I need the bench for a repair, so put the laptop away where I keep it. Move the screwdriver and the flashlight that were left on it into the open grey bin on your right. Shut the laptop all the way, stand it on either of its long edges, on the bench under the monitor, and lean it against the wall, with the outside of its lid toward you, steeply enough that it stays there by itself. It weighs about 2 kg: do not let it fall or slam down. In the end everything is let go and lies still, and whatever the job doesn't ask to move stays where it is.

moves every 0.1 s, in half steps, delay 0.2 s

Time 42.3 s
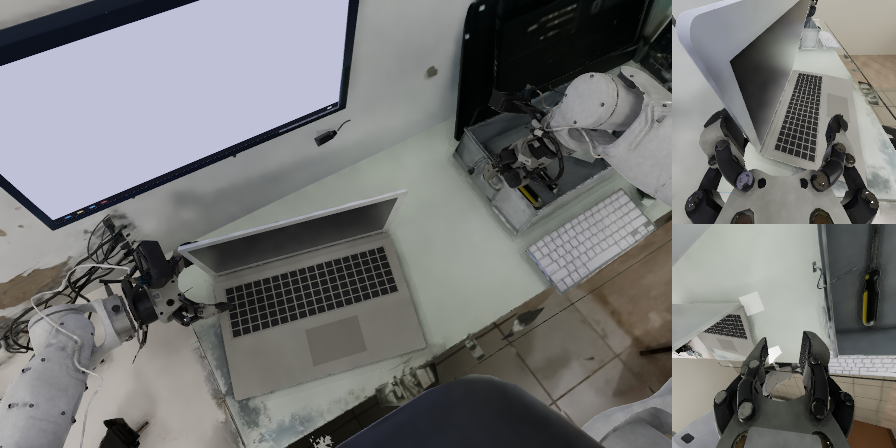C564 R572693366463592512592535515045e625626287 L448692322585519548549501413110e407645220

R461508476496506511500 L505500473500514500500
R462512474496508511500 L507506474498508499500
R451522469496512516500 L509508464499508497500
R443532458492512518500 L508510456499508497500e491484491
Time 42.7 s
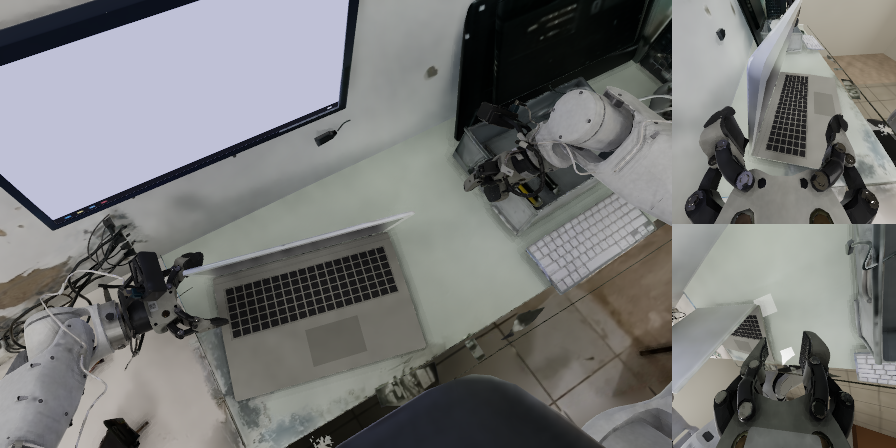C564 R563695361455588512589545507045e627629285 L448691316590517540540501408110e407641222

R466520475494508511500 L505506473e499480502
R471524473494506511500 L506512472
R461532467496512516500 L508518465
R454544454492514518500e515536481 L510520457
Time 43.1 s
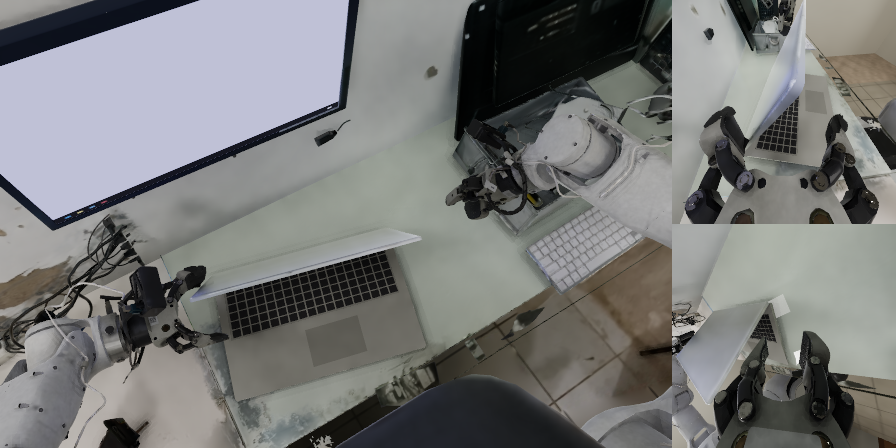C564 R554699355447584513584554498045e630634283 L449692310592516537537501407110e406639220

R472530468494506511500 L506514472
R473532469494506511500 L505516473e498488499
R466534470495512513500 L506522469e498488499
R467540461493510512500 L509528464
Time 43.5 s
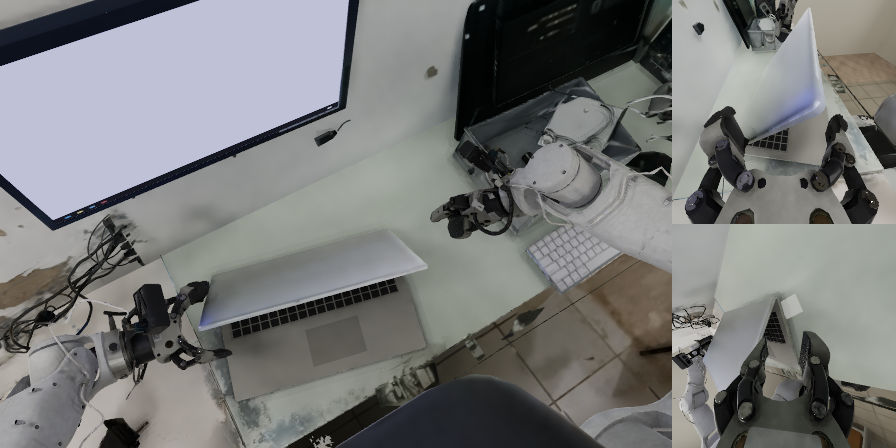C564 R547705349439578514578562490045e632638280 L450695304592515537537501407110e403638217

R479528472495506509500 L506518476
R485524478496504507500 L506516481
R484522480496504507500 L507520479
R485522478495504504500 L508522477
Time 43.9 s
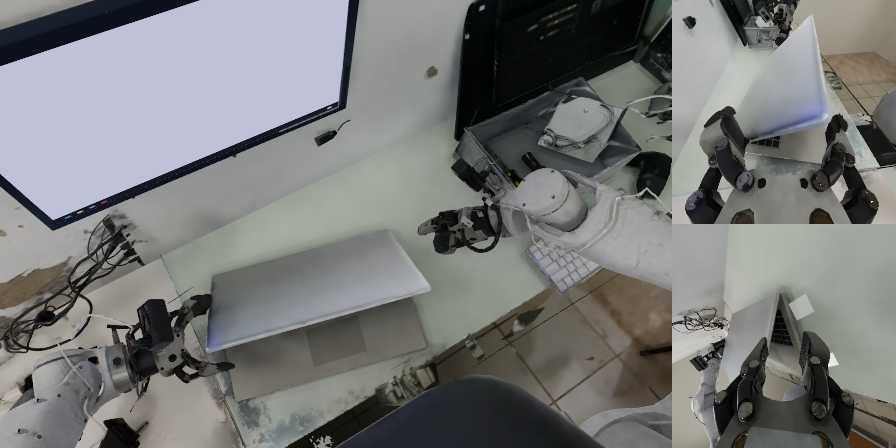C564 R541711344434573517571568484045e633640279 L451698299592516537537501407110e403636216

R488516484498504504500 L506518481e503496506
R494508490 L506514485e504494509
R498504495 L505514487
R501504498 L506510489
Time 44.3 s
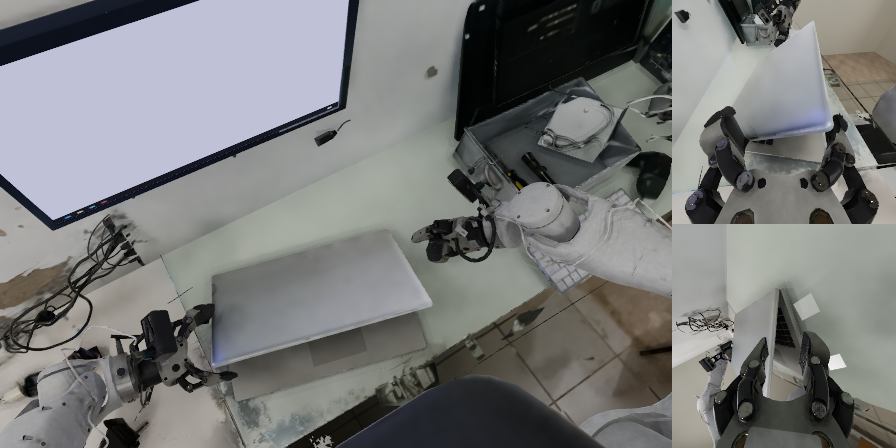C564 R538714342432571517568570481045e633641279 L452702296592516537537501407110e402636215

R501504498 L506510489
L505512487
L505514487
L505508491
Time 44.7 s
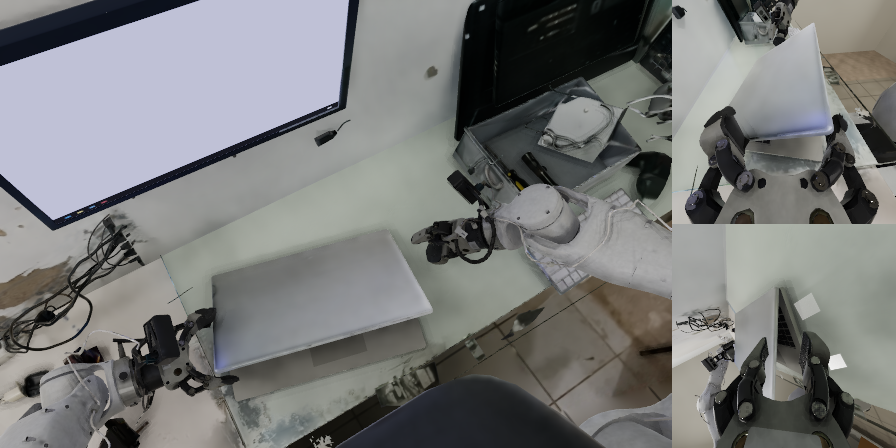C564 R538714341432571517568571480045e633641279 L452704295592516537537501407110e403636215

L504504493
L502502496
L502502496
L502502496
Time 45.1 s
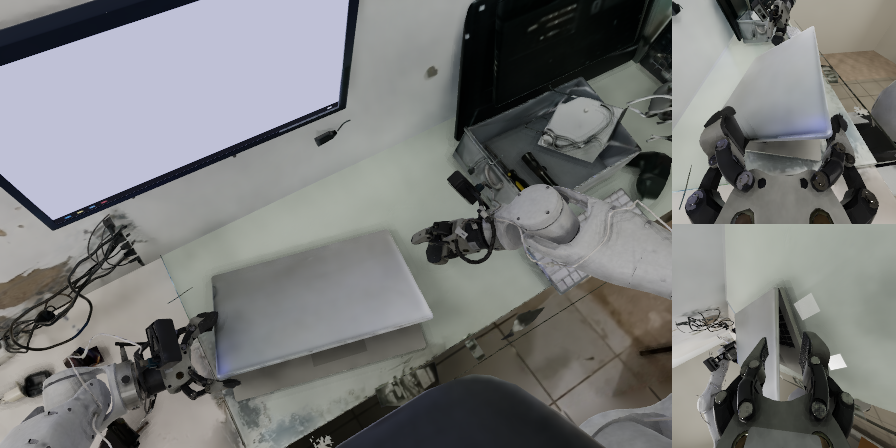C564 R538714341432571517568570480045e633641279 L453705294592516536537501407109e402637215

L502502496
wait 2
L478492502498500499500
L457482508494498499500
L435484519488490498494
L423492524483484498494
L438498525479478497492
L500500500500500500493
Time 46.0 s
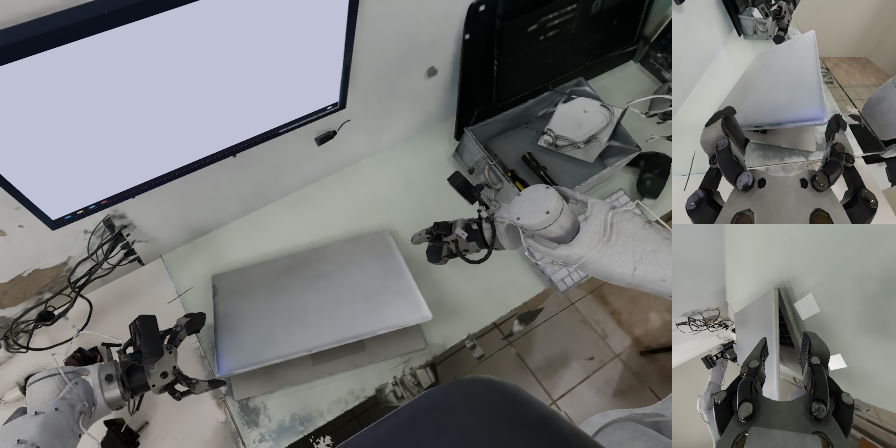C564 R538714341432571517568570480045e633641279 L446703294592516536538491408108e402637215

L500500500500500500495
L493500501
L495500502
L496500503
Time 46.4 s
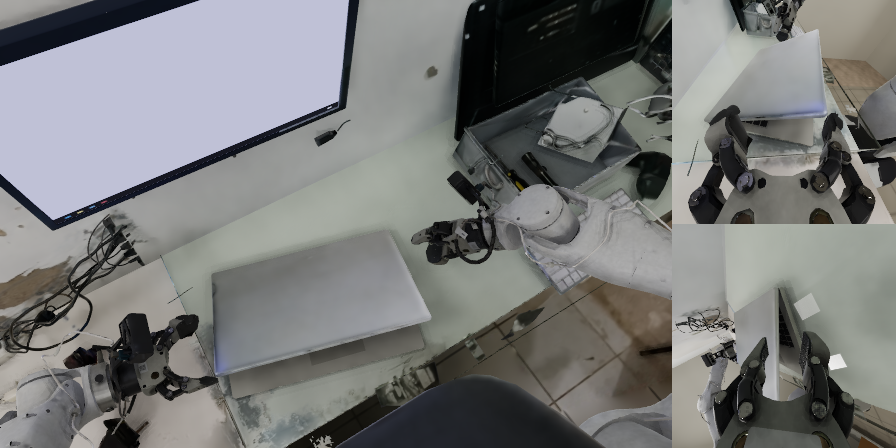C564 R538714341432571517568570480045e633641279 L443704293591517537539488409101e402637214

L496498503
L496498503
L496498503
L479490500497496501500
L462482498494494499500
L467488502484488496500
L481498510475482495500
L492504510473482495491
L497504510472482494491e522448539
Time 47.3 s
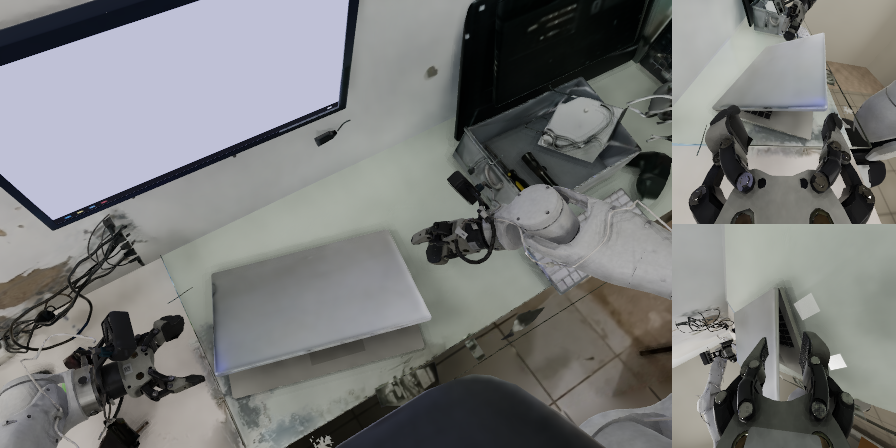C564 R538714341432571517568570480045e633641279 L437703294589519542546479414100e402634214

L501510507471484495491
L500514504469484499495
L500516504470480500493
L499514497478494502495
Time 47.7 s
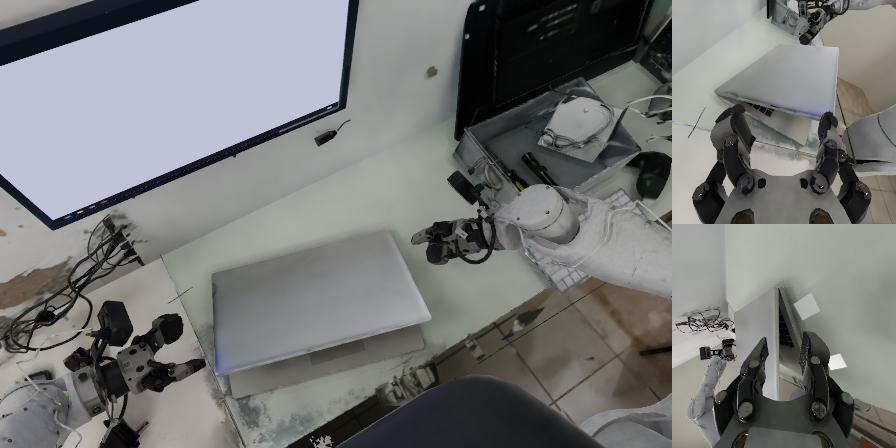C564 R538714341432571517568570480045e633641279 L436703297583523551556460427089e407626222

L503512495487488502500e599494586
L502506501491490500500e588500576
L501512494492500507500e551502540
L496506495
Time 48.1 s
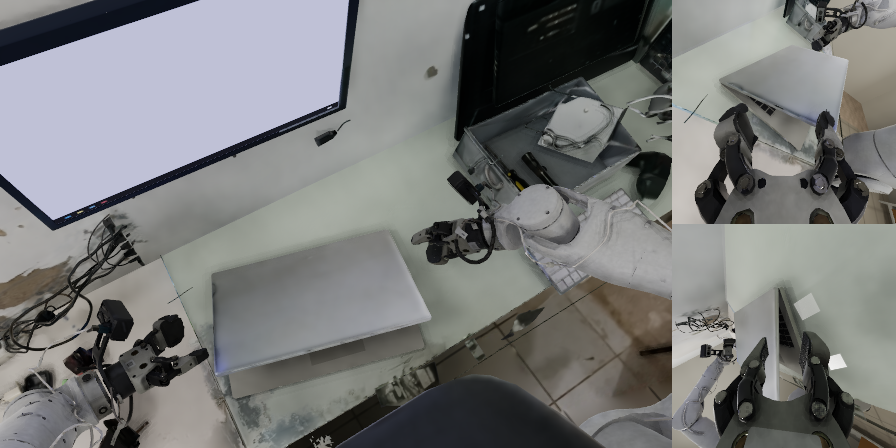C564 R538714341432571517568570480045e633641279 L436704298577527557563452438084e420619235

hold
hold
hold
L502500501493496496500
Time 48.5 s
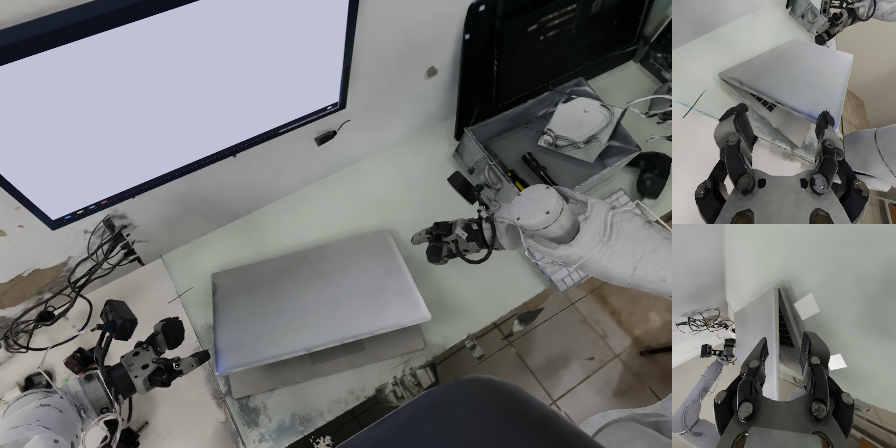C564 R538714341432571517568570480045e633641279 L436705298576531557564453439084e424619238

L501500503485490494500
L501492507477486492500e357492344
L499478518473480487500e389492366
L502468522467476484500e435480410
L503468520461474483500e473468449
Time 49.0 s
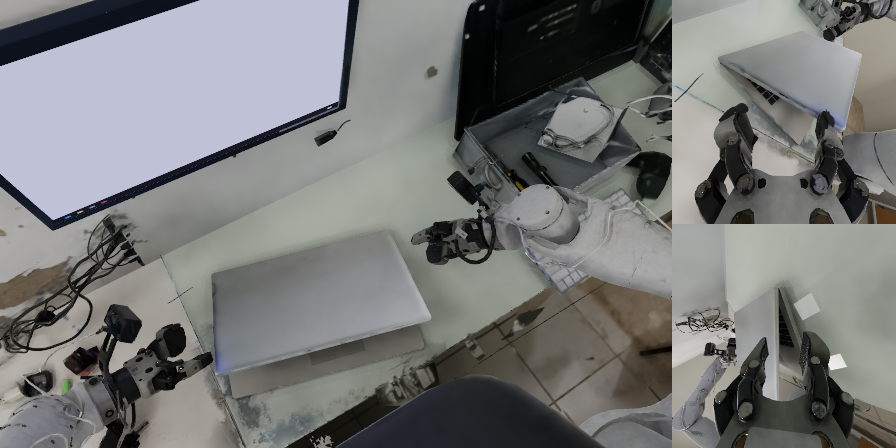C564 R538714341432571517568570480045e633641279 L436710297573536558567447449084e414617229

L506476515460476485494e497464480
L507488513466478488494
L505500512471482491492
L501510510469482494495e496494491
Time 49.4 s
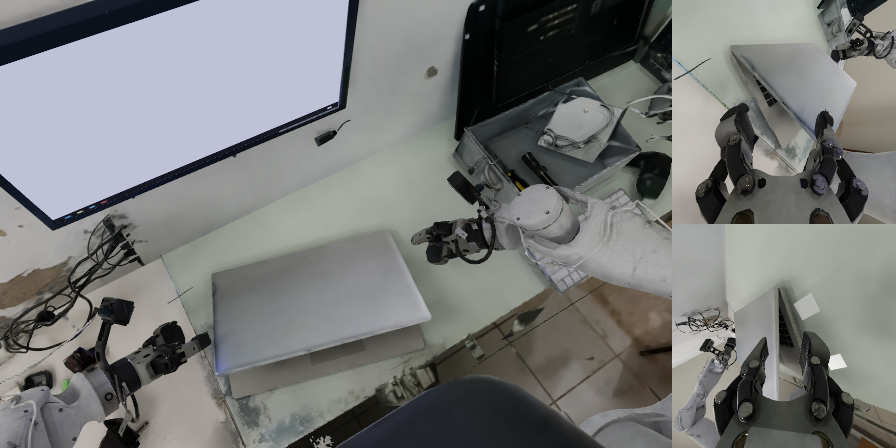C564 R538714341432571517568570480045e633641279 L435706300566544561568431476080e409612220

L499514513469482494491e486504481
L503504520474480490493
L503512520473482492489
L501514519472482494492
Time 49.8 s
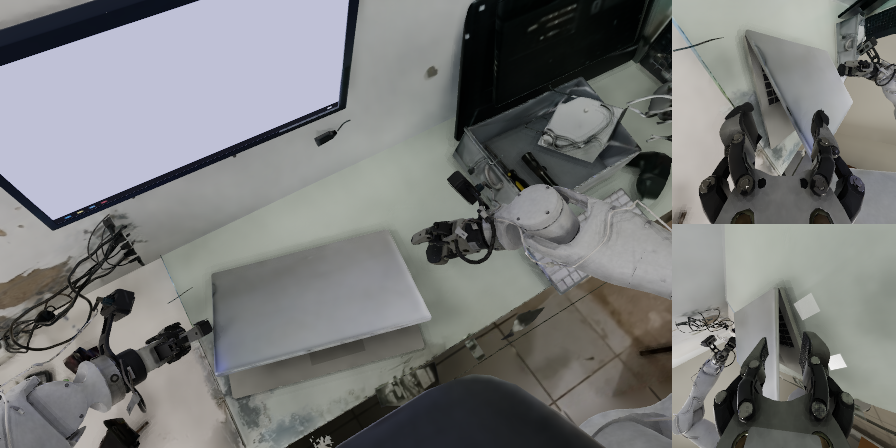C564 R538714341432571517568570480045e633641279 L435709302560555558566425503071e409610219

L500514521472482494489
L499512518476484494493e499512506
L499508513484488496500e496512503
L500506512487490495493
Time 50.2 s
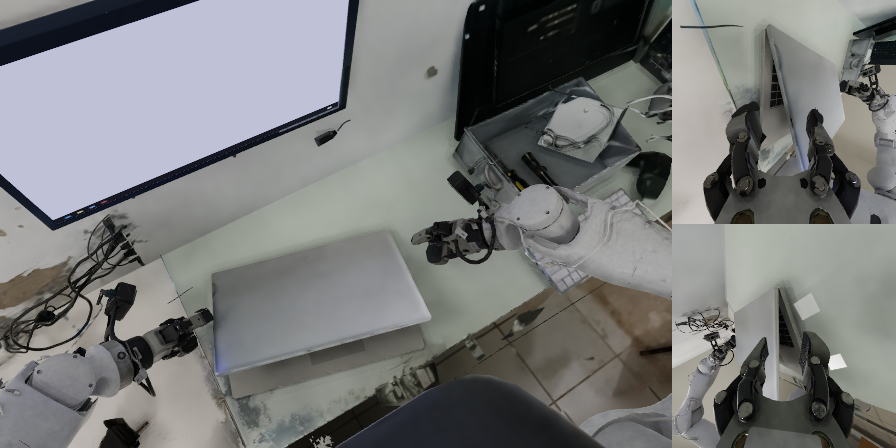C564 R538714341432571517568570480045e633641279 L435712305556564553560425528058e411611222

L500508512484490496494
L499508513484488496500
L500506512486490497500
L500506509486492497500
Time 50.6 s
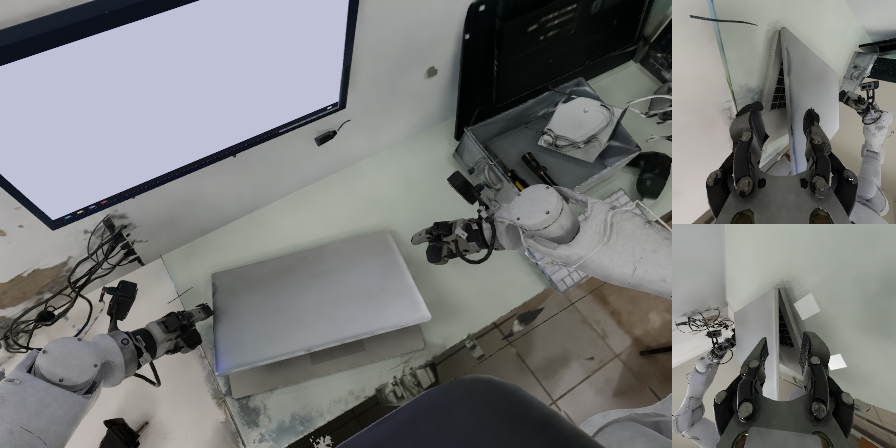C564 R538714341432571517568570480045e633641279 L435714307553568550554427542050e411613223

L501504507492496498500
L500500504
hold
hold
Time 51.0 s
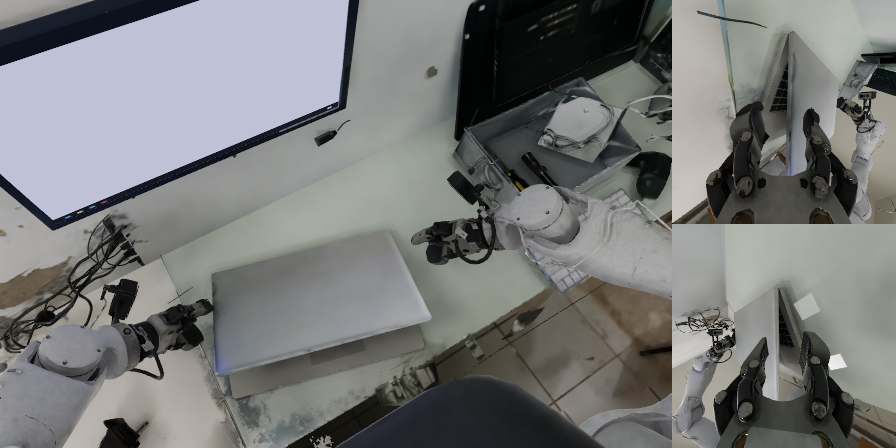C564 R538714341432571517568570480045e633641279 L435715309552571547551430550050e412614225

hold
R489504496 L506504510
R476508494 L512508520502500501500
R466512488 L518514526504502502500
R461516488498500499500 L520518529
R476510489 L513512518
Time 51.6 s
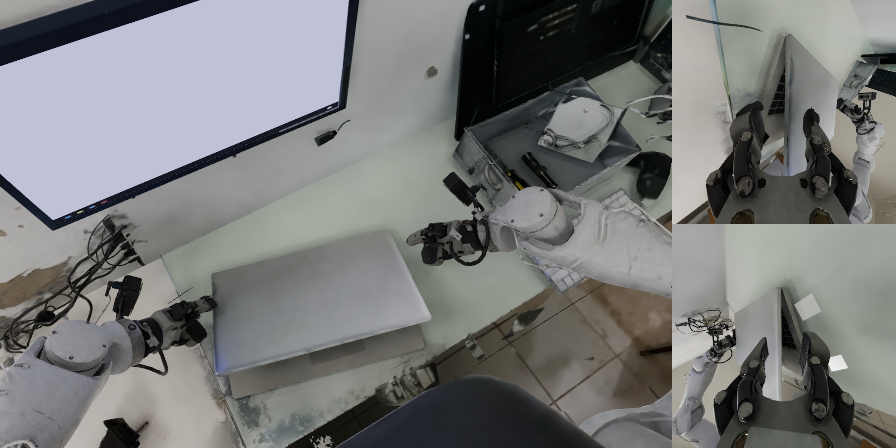C564 R535715341432571518568571480045e631639281 L437716311552571547551430549050e413615227

R480510491 L511510513
R476510494 L511510513
R477510492 L514508512
R481508494 L510508510
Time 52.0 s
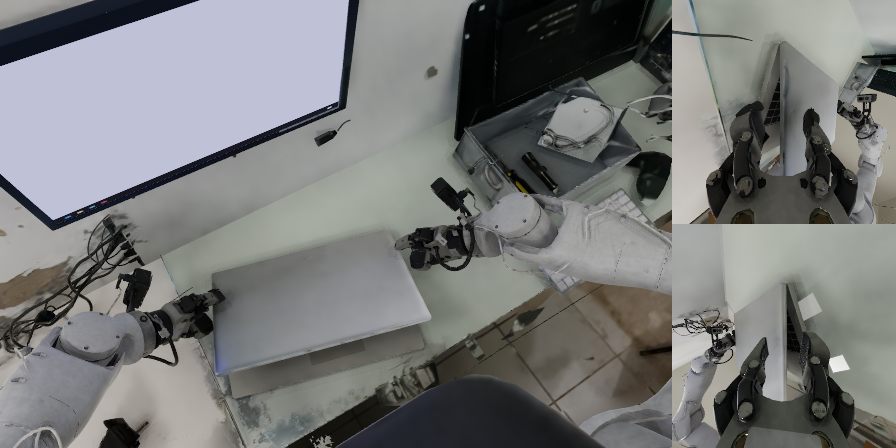C564 R529717339432571518568570479045e628637286 L440719315552571548552429548050e415618230

R483506498 L508508511
R485504499 L509506509
R491502500 L506504506
R491502500 L506504506e496510498
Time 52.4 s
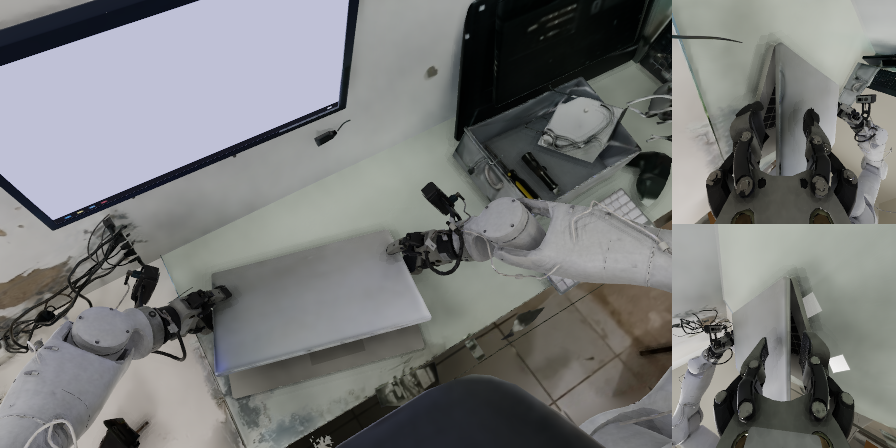C564 R526719338432571517568570479045e625635289 L442720317552571547552429548050e416619232

R488504500 L507506508e497512501
R487504499 L507506508
R490502501e496506503 L503504506
R495500502502502501492e501508498 L503502504500500500487
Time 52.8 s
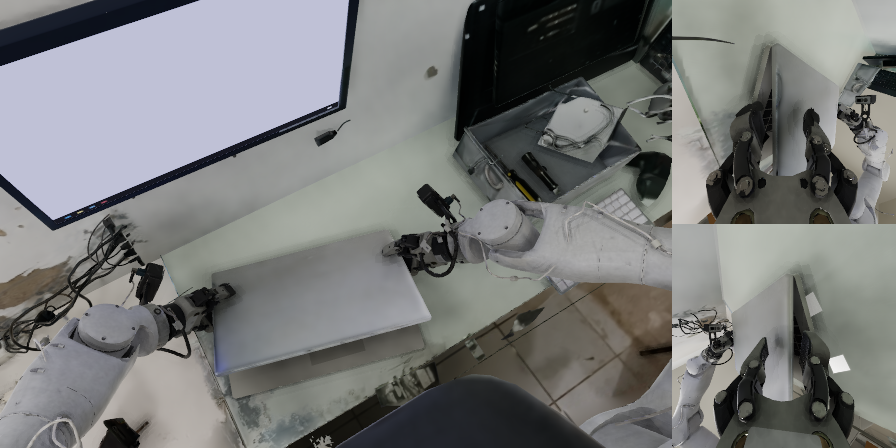C564 R523720338432571517568570480045e623634290 L443721318552571547552429548050e416621232

R501500503501502503492 L501500503501500498487
R500500500499500502494 L500500500500500500492
hold
hold
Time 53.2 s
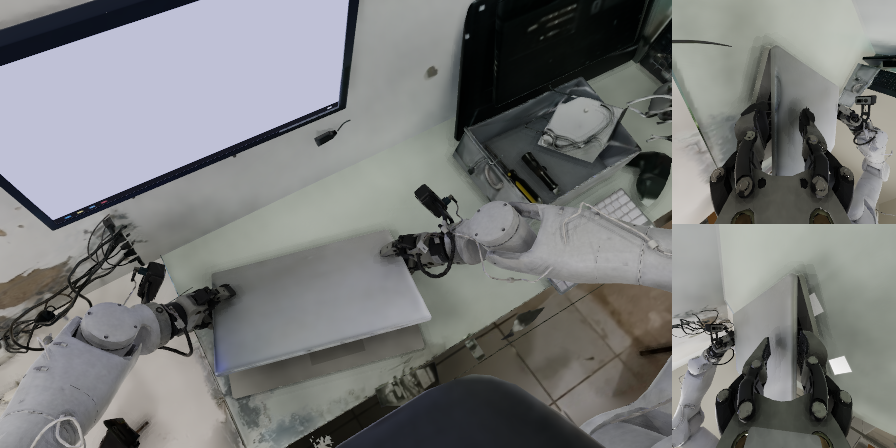C564 R522720338431570518567571480038e623635291 L444722319552571548551429548038e417622232

hold
hold
R500500500500500500488 L500502500500500500487
R500500500500500500488 L500500500500500500487
R500500500500500500493 L500500500500500500492
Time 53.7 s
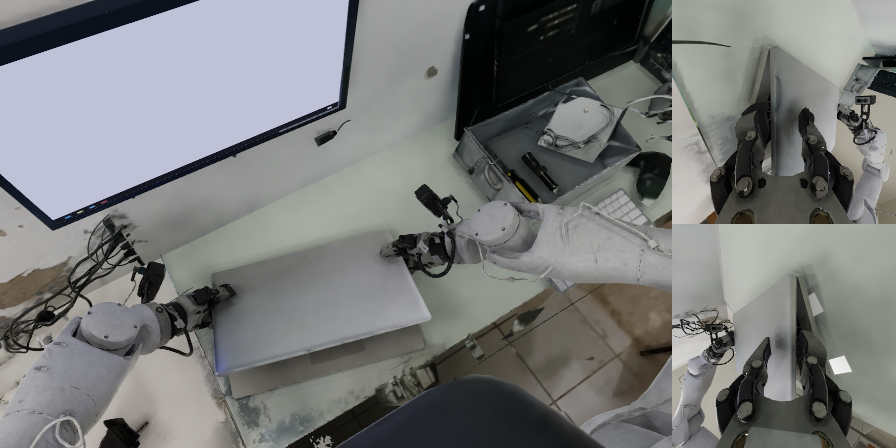C564 R523720338431570518567571479034e623635291 L444722319552571548552429548035e417622232

hold
hold
hold
R500500500500500500475 L500500500500500500473
R500500500500500500475
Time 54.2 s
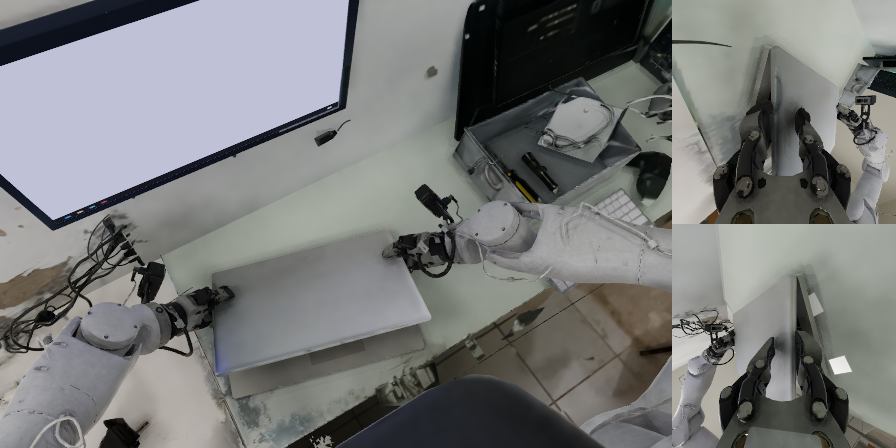C564 R522720338431570518567571479025e623635291 L444722319552571548552429548028e417622232

R500500500500500500478
R500500500500500500478
R500500500500500500478
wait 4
R501494498504500500490 L501494498504500500490
R502486496509500500490 L502486496510500503490
R501480494510500503490 L502480496510502503490
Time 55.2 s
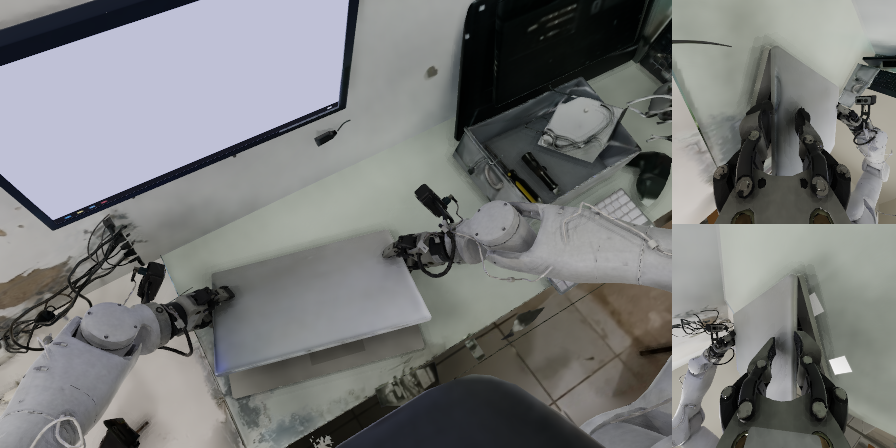C564 R522720338431570518567571480023e623635290 L444722319552570548551429548028e416621232

R499476497510500503490 L502474496511502501490
R497472496511500504490 L502470496514502503490
R497470496516500504490 L502466496514500503490
R489464503518498505490 L496460500516500504490
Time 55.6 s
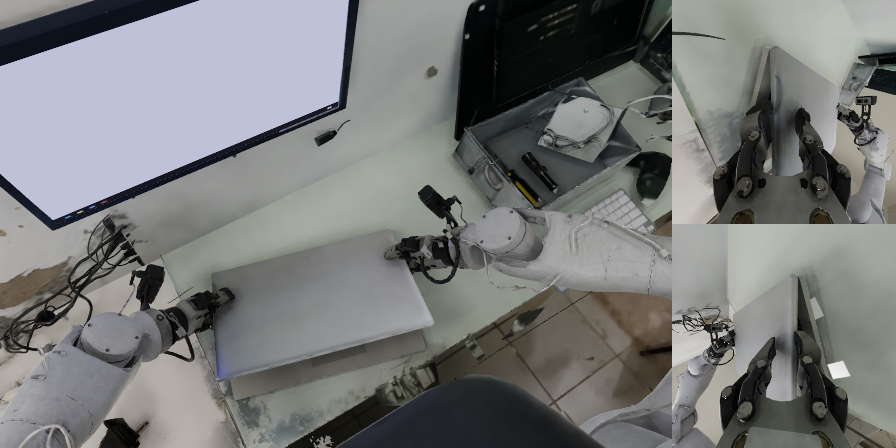C564 R523717336431569522567573484023e626637287 L444719317551568553553427543028e415618230

R480458512519496506490 L489456503520498504490
R475454521523496508490 L484452509525496505490e481480469
R472452526525496509490 L483450511525496505490e482484467
R472452526523494508490 L484450512523494504490
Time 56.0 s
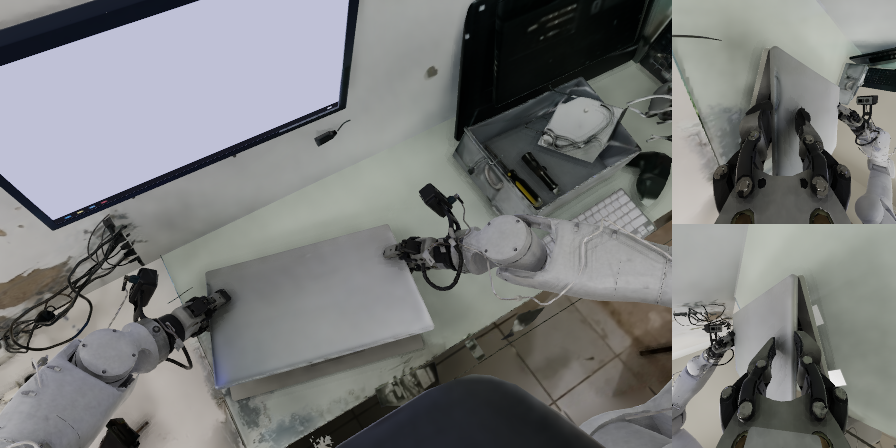C564 R521712336429564528565576493023e629638284 L443714316548564560555425536028e413614226

R472452526524494506490 L484450512522494505490
R473452524526494507490 L485450510522496505490
R472454521525494509490 L486452508524496506490
R469456524523494508490 L484452509525494505490
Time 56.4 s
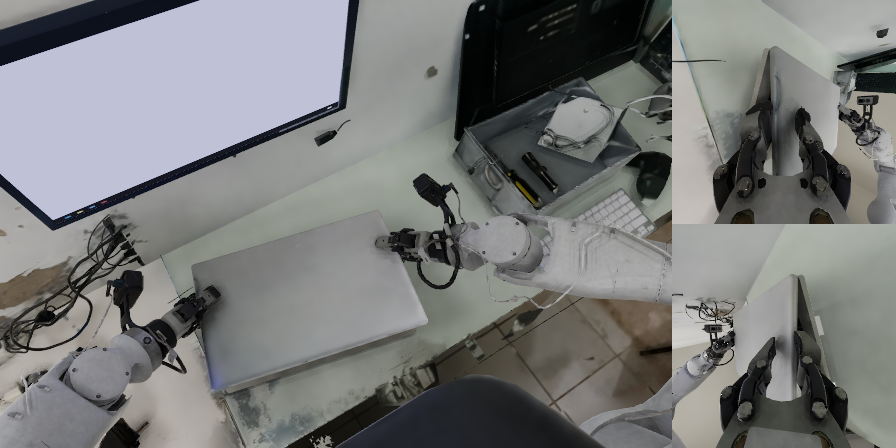C564 R517705339425557534562578506023e628637286 L439708317543557570557423528028e410611221

R467456527523494508490 L481454510523494504490e487494474
R466456529524492511490e484498516 L482454513522494505490
R468460530524492511490 L483456514524492506490
R466462529522492510490 L484458512524492506490
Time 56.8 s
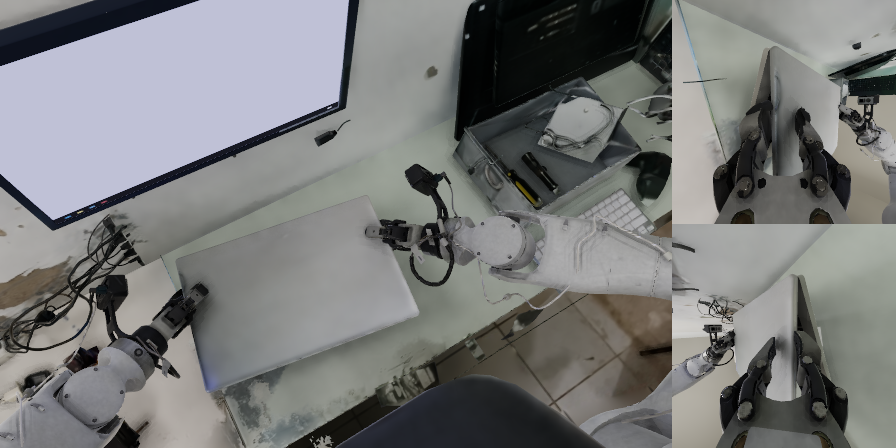C564 R512699343421548538558579520023e626636288 L435702317537548579559422519028e408609216

R466462525522492510490 L485460507522494505490
R468462526522492510490 L486458508522494505490
R469462524522492510490 L489460508523494508490
R469464524522492510490 L489462508523494508490
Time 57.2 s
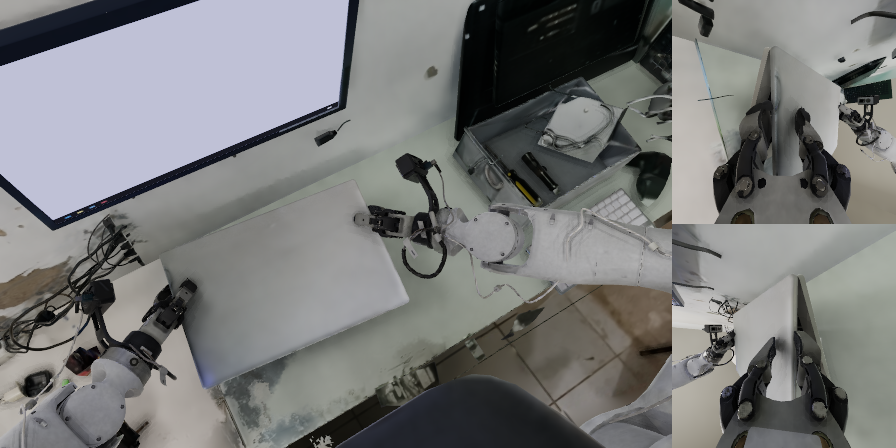C564 R506694348416538539552578534023e622635292 L431696318530538587563423512028e407608214

R470466525522492510490 L489464508521494507490e490508485
R480474516514496508490 L496472507514496503490e491508488
R481478517512496507490 L498476508512496502490
R480476521514494508490 L496474511514496503490
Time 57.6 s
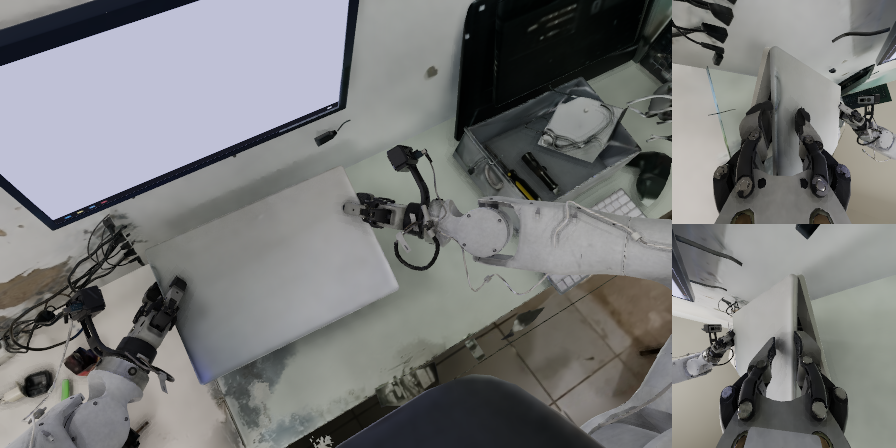C564 R502690352413529539546576546023e618634295 L427692318524529593567426506028e405609212

R480474521514494508490 L496474511514496503490
R482478515511496506490e491508509 L499476511512498502490
R484478512510498508490e493510505 L499478511510498503490
R486476513511498508490 L498476512511500504490
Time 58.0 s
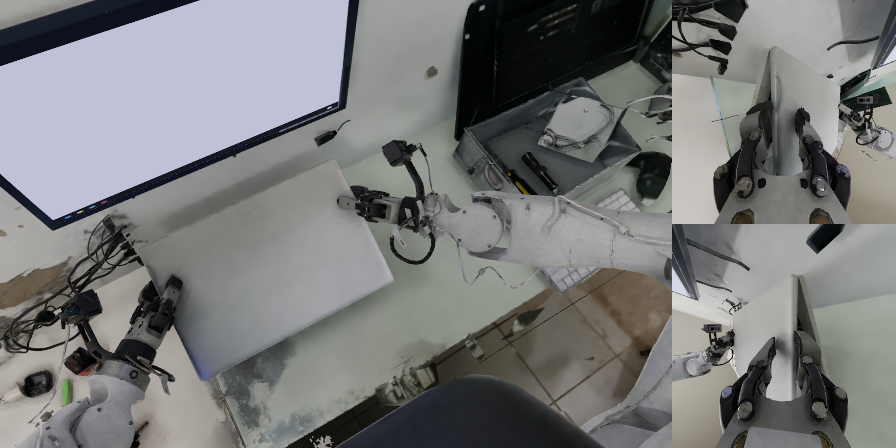C564 R499689354411524538542574553023e615634298 L426691318520523595569428503027e405610212

R486476513511498508490 L499476515513500505490
R486476513512500507490 L498476517511500504490
R487476511511500506490 L499476515511500501490
R489478508506498506490 L500478512509500500490
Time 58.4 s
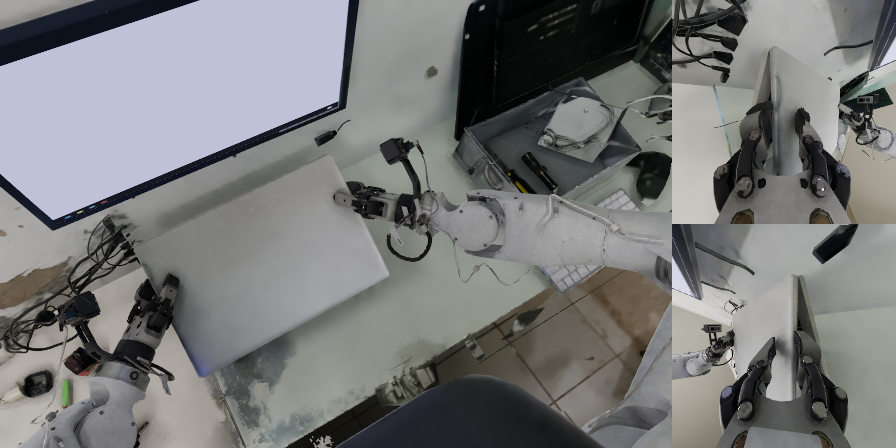C564 R497688356409519538539572557023e613635299 L425689319518519596571429500027e405611212

R493480505504498505490 L503480511506500501490
R494480503 L503480511506500501490
R494480503 L504480509
R494480503 L504482509
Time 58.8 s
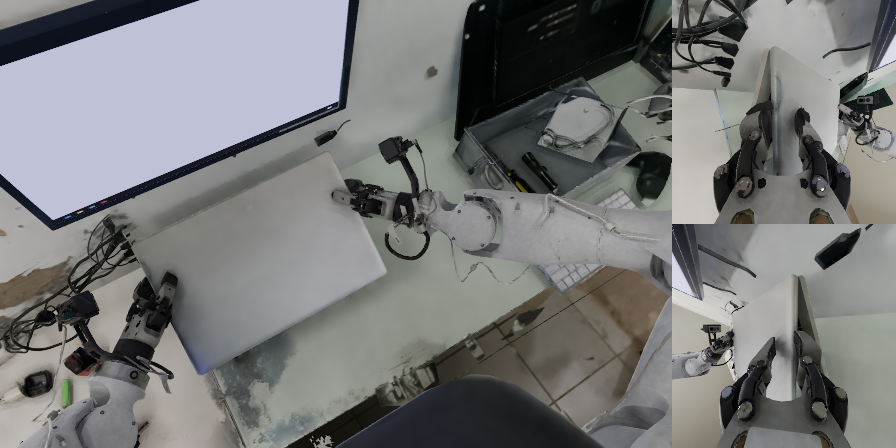C564 R497688357409517538538571559023e612635300 L424689320518517597572430499027e405612212

R494480503 L502484508
R493484501 L503488506
R494484499 L503490504
R494488499 L503492504
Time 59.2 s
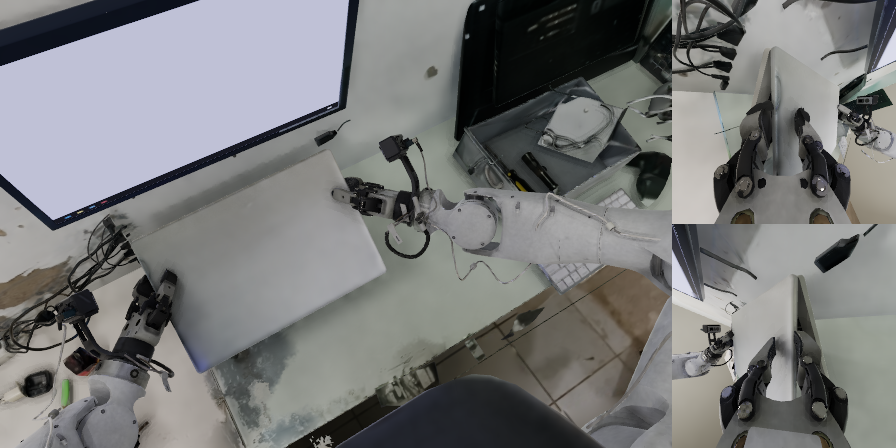C564 R497687358409517538538571559023e612636300 L424688320517516597572430499027e405612213

R494488499 L503492504
R494488499 L503492504
R488482505510500508490 L497488510510502503490
R482476513518500510490 L492482518517502507490
R480480516518500510490 L489486519518500510490
R482484515518498510490 L490490518518500510490
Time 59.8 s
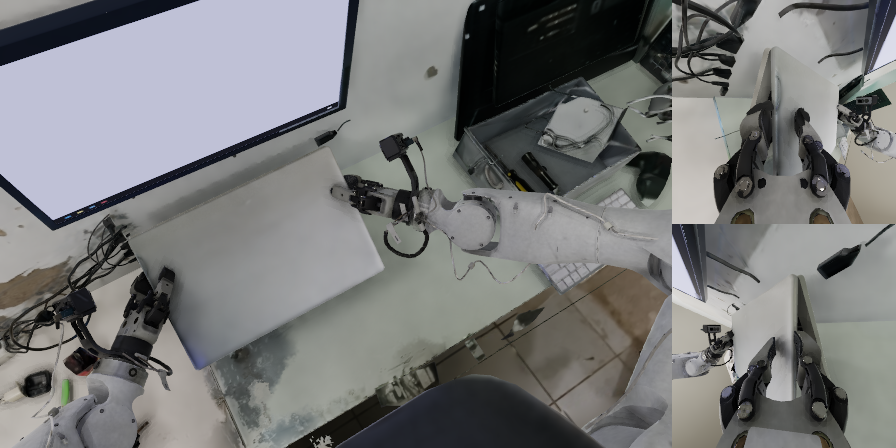C564 R496685359409513539537570562023e611636300 L423686322517512598573432495026e405613213

R481484514519498511490 L492494518518502510490
R481486514519498511490 L489496519518502510490
R481488514517498511490 L488496518518500510490
R480488512517498511490 L490498518518500510490
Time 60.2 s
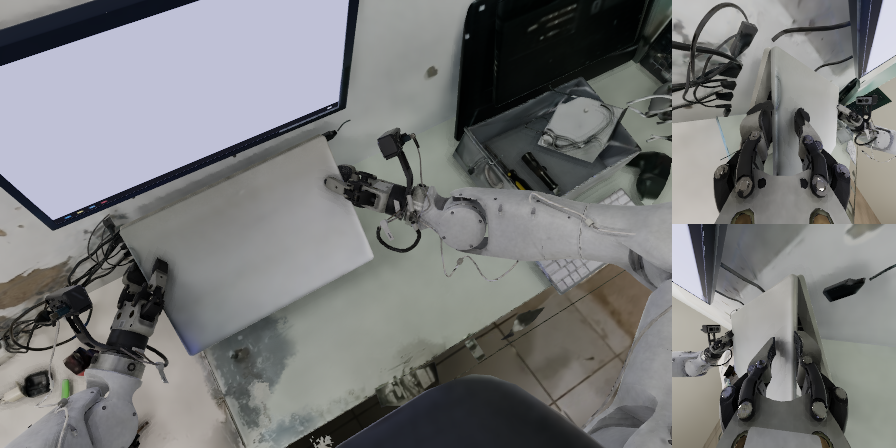C564 R493683362409501540532563571023e607637303 L420684325517500599578438487026e405618216

R482488513514500508490 L490498518512500507490e498532508
R483490511509500505490 L491500516507500504490e498524504
R484490509506498506490 L492498514505500503490
R488490505504498505490 L497498510
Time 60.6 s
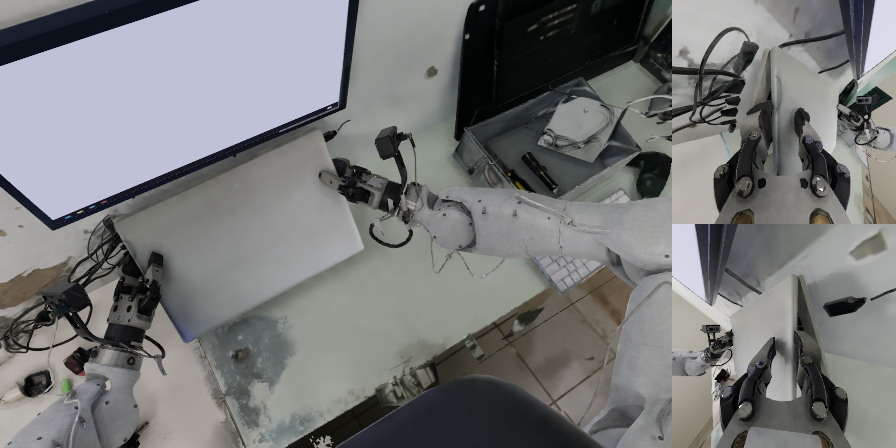C564 R491683366409493540529557577023e602640305 L418683329518491598581444481026e405623219

R489490503 L498498508
R490490501504498502490 L499498506504500502490
R489490503504498505490e495510502 L498498508
R489490503504498505490e495512502 L498498508504500502490
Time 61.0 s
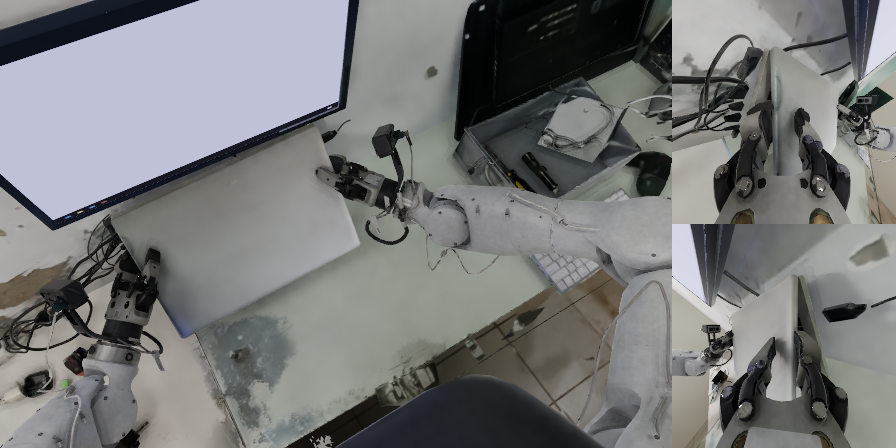C564 R490683367409491540528556578023e599641306 L417683330518490598581446480026e406625220

R490490501 L498498508
R490490501503500504490 L498498508504500502490
R491490500 L499498506
R492490498
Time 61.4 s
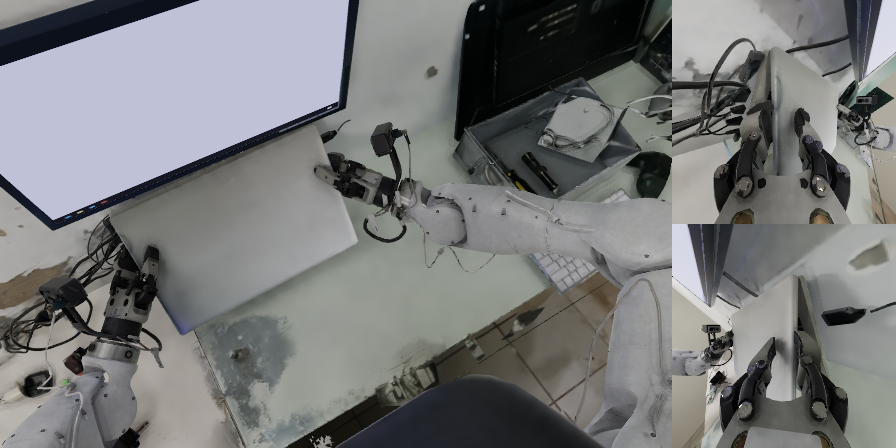C564 R489683368409489540528555579023e598643306 L416683332518488598582447479026e406626220

R492490498
R492490498
R492490498
R493490496
R493490496
R493490496
R491490500500498500490 L502498505
R490490501 L501498507498500499490
R489490503497498501490 L500498509496500498490
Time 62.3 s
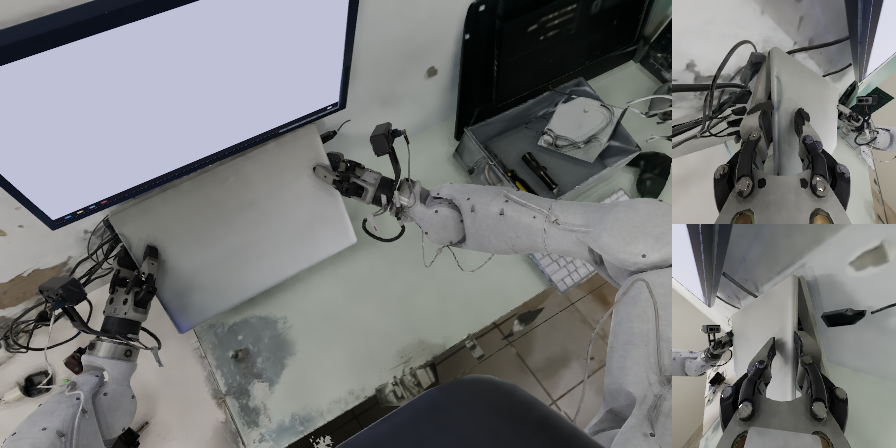C564 R488683369409489540528555579023e598643307 L416683332518487598582447478026e406627221

R491490504496498500490 L500498509496502498490
R491490504 L500498509496502498490
R489490503498498499490 L500498509496500500490
R489490503496498498490 L500498509496500500490
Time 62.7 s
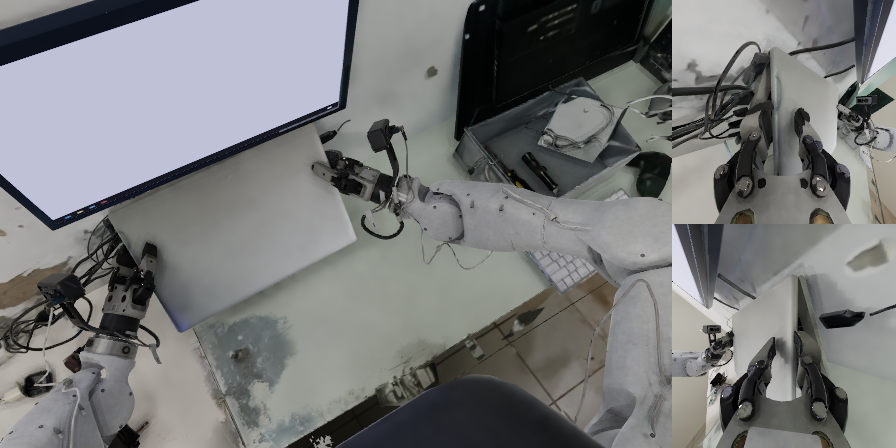C564 R488683370409491540528556578023e597642307 L415683333518490598581445480026e406627221

R491490504 L500498509
R491490504497498501490 L500498509496500498490
R489490503496500500490 L499498511
R500500500500500500490 L500500500
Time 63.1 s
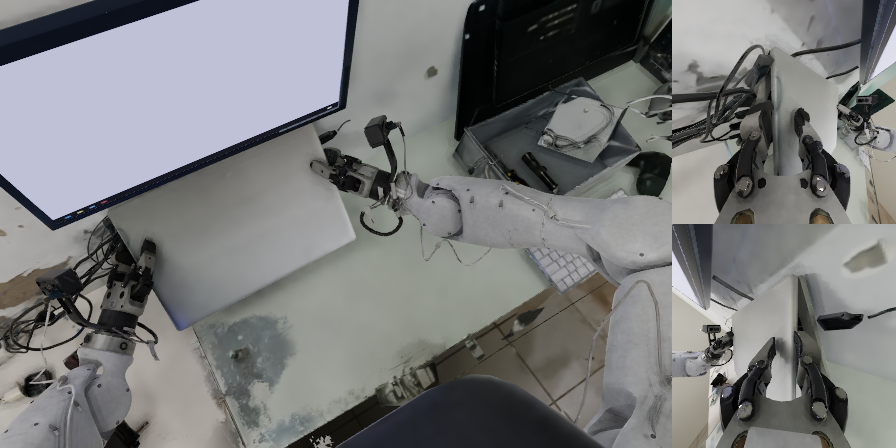C564 R487683371409494540529558576023e597642307 L414683334517492598580443481026e406626221

R500500500500500500490 L500500500
hold
hold
hold
